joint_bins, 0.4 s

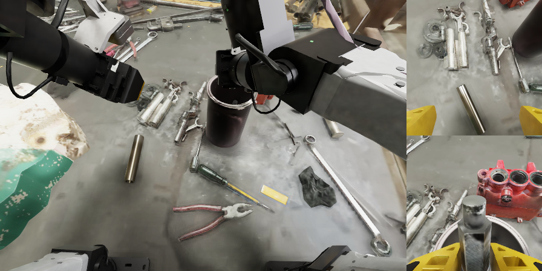R joints 33 86 76 -30 22 18, 392 -45 264, 80 8 -60, 9 -100 -2, 21. L joints -2 77 85 -67 14 20, 318 183 281, 50 -24 -83, -43 -90 0, 68. Camera 33 21 546, 54 -1 -84, 2 -100 2

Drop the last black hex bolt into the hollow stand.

128 128 120 136 128 128 0 128 128 128 128 128 128 186
